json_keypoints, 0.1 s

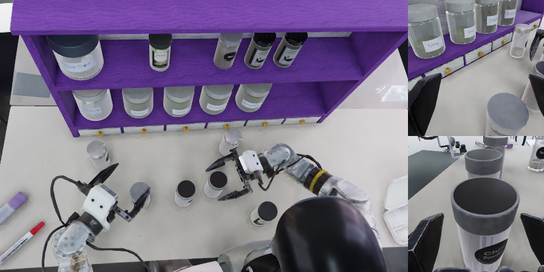R 225 38 56, -26 93 -26, 96 26 0, 70. L 228 233 134, 74 -65 -16, -66 -75 -1, 81. Camera 13 201 859, 38 -17 -91, -12 -98 13
{"right": {"points": [255.7, -74.1, 87.1, 181.5, 25.9, 56.3, 268.6, 49.7, 56.2]}, "left": {"points": [139.0, 311.1, 154.2, 194.3, 195.1, 133.8, 261.2, 270.5, 135.2]}}

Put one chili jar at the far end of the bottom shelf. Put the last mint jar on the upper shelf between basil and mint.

{"right": {"points": [258.4, -74.1, 82.0, 181.9, 25.7, 57.0, 268.7, 51.1, 56.4]}, "left": {"points": [126.9, 338.3, 125.5, 163.7, 214.8, 106.5, 241.6, 279.4, 107.3]}}
